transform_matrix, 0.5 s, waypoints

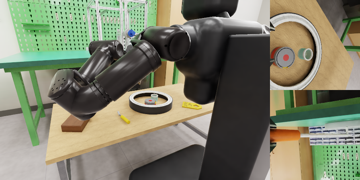R 528 -513 49, 97 -24 6, -7 -5 100, 22. L 364 138 -104, 48 -62 -62, -79 -61 0, 43. Camera -348 493 120, 85 -42 -33, -44 -90 0
right matrix: 0.241 -0.071 0.968 0.528 0.968 -0.047 -0.245 -0.513 0.063 0.996 0.058 0.049; gripper: 0.022
left matrix: 0.379 -0.789 0.483 0.364 -0.486 -0.614 -0.622 0.138 0.787 0.001 -0.616 -0.104; gripper: 0.043

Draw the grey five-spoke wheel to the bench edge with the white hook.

right matrix: 0.262 0.055 0.964 0.649 0.965 0.014 -0.263 -0.510 -0.027 0.998 -0.049 0.124; gripper: 0.008
left matrix: 0.377 -0.791 0.482 0.364 -0.487 -0.612 -0.623 0.138 0.788 0.000 -0.616 -0.104; gripper: 0.042
